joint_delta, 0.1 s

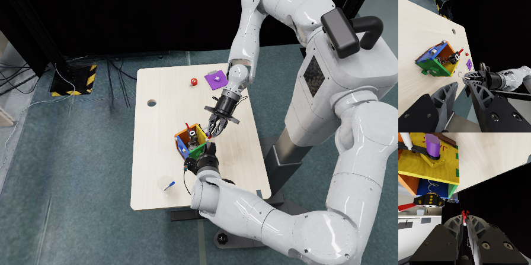R joints -28 -24 -19 -127 -116 0 14, 342 -17 209, 50 72 -49, -79 61 8, 7. L joints 1 -34 31 -95 -123 38 -28, 366 50 240, -7 -87 -48, -27 -45 85, 22. Camera 428 470 1071, -4 -50 -86, -100 9 0

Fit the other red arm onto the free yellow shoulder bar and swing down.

R500500500500500500500493 L512476500510491491505499
